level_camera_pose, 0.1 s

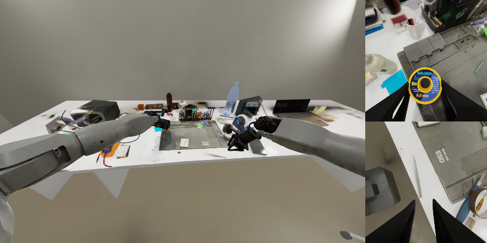R 269 473 417, -47 87 18, 36 0 93, 33. L -120 500 644, 27 74 62, 92 0 -39, 53. Base. Camera 557, 0 58 81, 100 -1 0
R567618354453587518536500593033 L470625411527574562592500461053 B500500500

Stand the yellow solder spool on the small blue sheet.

R567618354453587518536500593034 L461625413526574562592500461047
